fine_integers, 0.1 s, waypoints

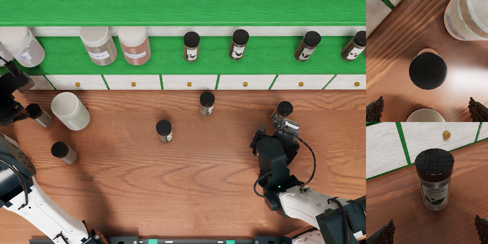R 317 -233 82, 84 -32 -44, -35 -94 0, 71. L 368 483 139, 18 -18 -97, -71 -70 0, 73. Camera 31 32 906, 36 0 -93, 0 -100 0
31739,-23284,8210,24780,-4527,15410,7130,36799,48290,13939,27863,-11631,3682,7333

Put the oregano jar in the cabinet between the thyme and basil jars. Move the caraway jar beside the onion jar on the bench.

31621,-23772,8113,24790,-4346,15418,7236,36367,47673,13083,27705,-11490,3562,7212
